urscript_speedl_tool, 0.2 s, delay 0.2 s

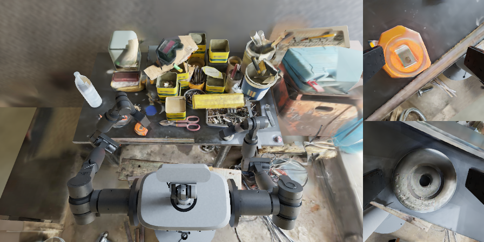R 276 1198 559, -11 95 29, 94 0 34, 94. L -250 1144 591, 18 98 2, 75 -12 -65, 94. Camera 1235, -1 88 47, 100 1 0

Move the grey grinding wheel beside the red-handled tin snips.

speedl(in_tool([-0.007, -0.001, 0.026, 0.00, 0.00, 0.00]), a=5) # right
rq_move(1) # right
speedl(in_tool([0.000, 0.000, 0.000, 0.00, 0.00, 0.00]), a=5) # left
rq_move(0) # left
